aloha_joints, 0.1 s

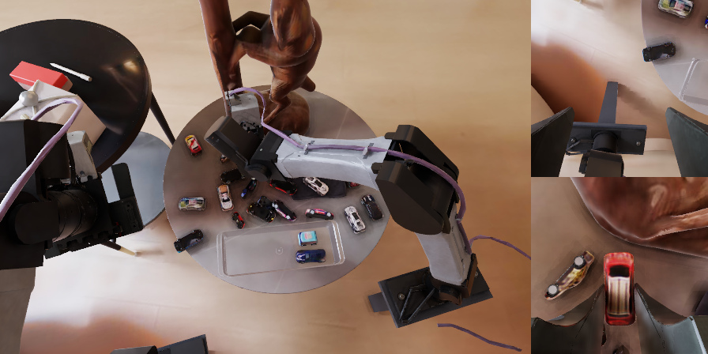R joints 46 126 92 -19 39 36, 428 5 58, 79 -10 -61, -8 -100 6, 26. L joints -10 70 83 -78 -6 -11, 227 279 246, 43 2 -90, 4 -100 0, 87. Camera 20 75 738, 42 -11 -90, -27 -96 0
[-0.176, 1.228, 1.443, -1.353, -0.097, -0.198, 1.00, 0.809, 2.204, 1.611, -0.323, 0.689, 0.620, 0.30]

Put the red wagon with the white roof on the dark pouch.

[-0.409, 1.188, 1.191, -1.203, -0.260, -0.556, 1.00, 0.818, 2.004, 1.472, -0.360, 0.709, 0.661, 0.00]
